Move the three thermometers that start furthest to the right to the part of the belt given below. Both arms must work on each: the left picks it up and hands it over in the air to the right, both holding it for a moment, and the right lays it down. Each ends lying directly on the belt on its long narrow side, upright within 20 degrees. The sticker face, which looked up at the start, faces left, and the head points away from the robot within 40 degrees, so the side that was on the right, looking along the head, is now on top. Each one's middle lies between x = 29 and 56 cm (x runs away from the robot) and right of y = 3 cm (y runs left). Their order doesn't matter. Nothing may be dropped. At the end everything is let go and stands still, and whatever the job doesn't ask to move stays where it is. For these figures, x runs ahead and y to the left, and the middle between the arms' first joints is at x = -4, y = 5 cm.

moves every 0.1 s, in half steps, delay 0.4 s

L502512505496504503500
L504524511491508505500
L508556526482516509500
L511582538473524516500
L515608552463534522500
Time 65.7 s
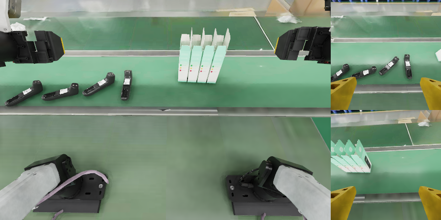C556 R585566344502560580600503495094 L422562345496551586600501504094

L516616559460542528500
L516616563457546530500
L517604566458550533500
L516580574460554534493
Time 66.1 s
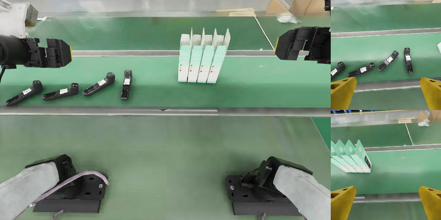C556 R585566344502560580600503495094 L423570348499559581600503499094

L514560582461556535493
L513552588461558535491
L513554590461560535495
L510552587465556532494
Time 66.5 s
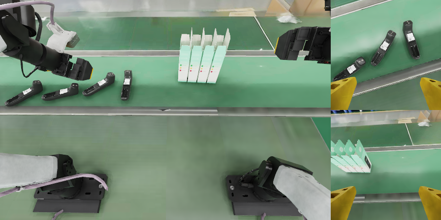C556 R585566344502560580600503495094 L428597359509584553595508471093

L507548579468552529500
L503532563481540522500
L500520551490532517500
L498502532498520510500
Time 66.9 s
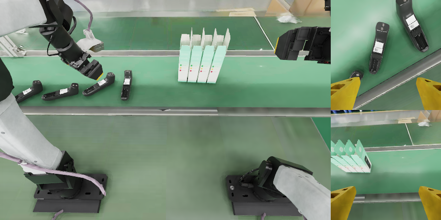C556 R585566344502560580600503495094 L432609368509596527584507446083

L497494525502512505500
L499494517503508504500
L501496516504506502500
L503500512
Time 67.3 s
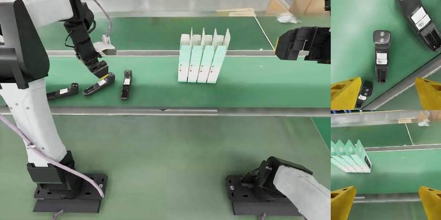C556 R585566344502560580600503495094 L434618377501600507569504427080

L503500512
L502500510
L501498507
hold
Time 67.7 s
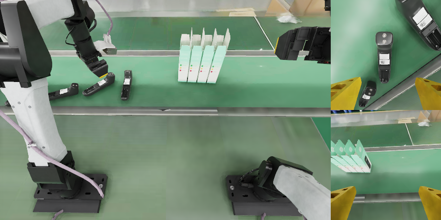C556 R585566344502560580600503495094 L433618378500600507567505426080

hold
hold
hold
L500518500
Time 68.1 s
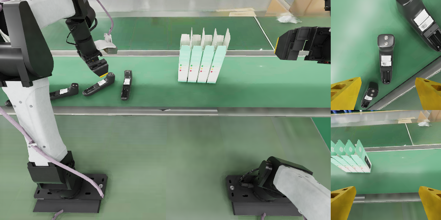C556 R585566344502560580600503495094 L434618380500600508565506425080

L502538501
L502572496497500501494
L501604485493502501494
L499608479489500499500
L499598475489500499500
L499568479491500500500
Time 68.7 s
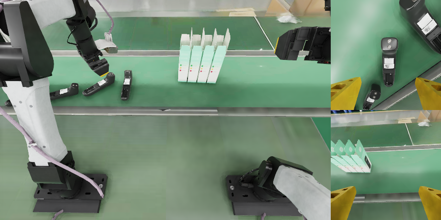C556 R585566344502560580600503495094 L434619382500599511565509425078

L498546481493500501500
L499528484
L499520484
L499518484
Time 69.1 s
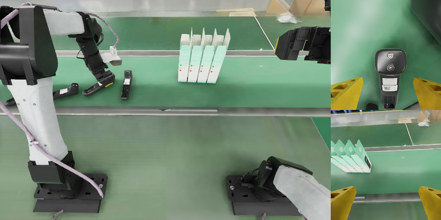C556 R585566344502560580600503495094 L434634381500600510565507424074

L499518484
L500512487
L499506493498500499489
L501502498500500500489
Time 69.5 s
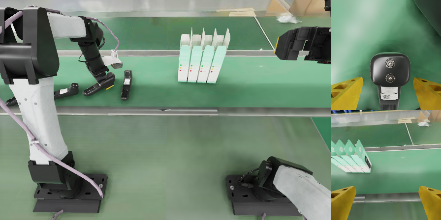C556 R585566344502560580600503495094 L434637381500600509565507424074

L500500500500500500494
hold
hold
hold
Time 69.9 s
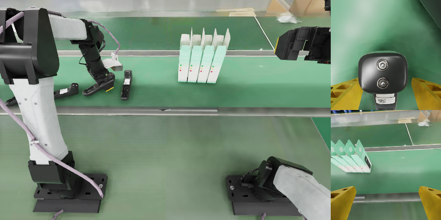C556 R585566344502560580600503495094 L434639379500600507564506424069

R492504498499500502500 L500500500500500500490
R486506498498498504500 L500500500500500500490
R470514493495498511500 L500500500500500500460
R455520492493498514500 L500500500500500500460
R435530487490498522500 L500500500500500500464
R425534484488498525500 L500500500500500500466
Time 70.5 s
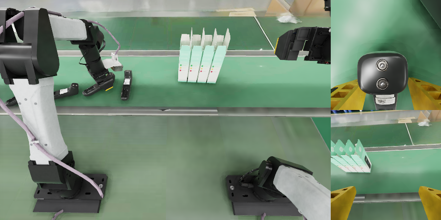C556 R585566344502560580600504495094 L434639379500600507564506424056

R416540480485500531500 L500490500500500500465
R413542478486502533500 L500480500500500500465
R411542478484504534500 L505454498501498498490
R414542481484506534500 L511428501502496496490
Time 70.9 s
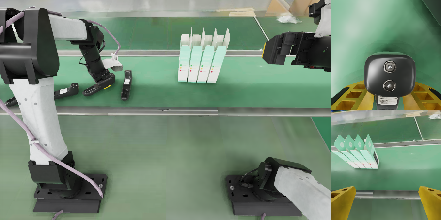C556 R576570342493564577599511500094 L434639379499600507564506424035

R415540484484508534500 L539408501503486488490
R415538484485508535500 L565396502507476481490
R413538483485508537494 L605398484506460469490
R413538483483508536494 L635400473504448460490
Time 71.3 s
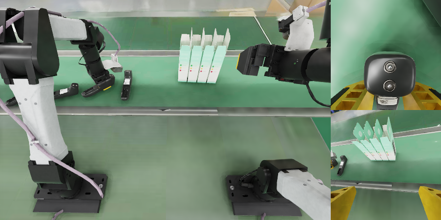C556 R559577338478567571596526505094 L434638376499600502564502424035

R411540482483506536490 L652406459500440453490
R410542484481506535493 L656418441490436451490
R411548482480504533491 L658426433483432448490
R409548481478504532494 L657426435481430447490
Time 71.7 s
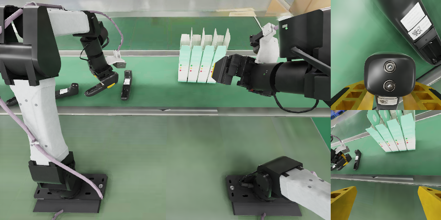C556 R542584334464568564590543505090 L443630373505600497571494430035

R414546481479504530491 L657422435479430446490
R416544482479504530494 L659418432476430444490
R430538484482504525494 L647420433475434446490
R442534486483504521500 L632424432470440450490
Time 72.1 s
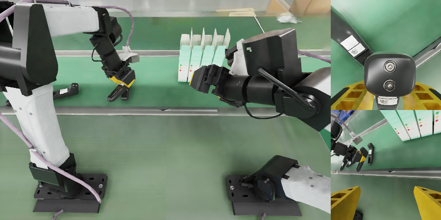C556 R526591331450565558581559504078 L466622364525597497584476452035

R460524490487504514500 L595434444471450459490
R470514493492504512500 L567444457473460469490
R484508497495504506500 L535456472481474480490
R493506497 L518462486487484485490
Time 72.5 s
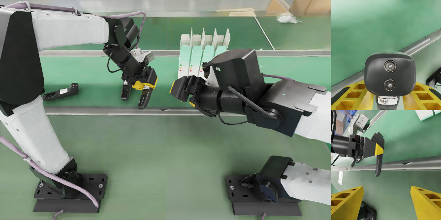C556 R511598328440562551571570499069 L490616355548588504586454478035

R496504498 L511464492494492488490
R496502500 L509464495499496488490
L508464497502498490490
L507464494502498490490
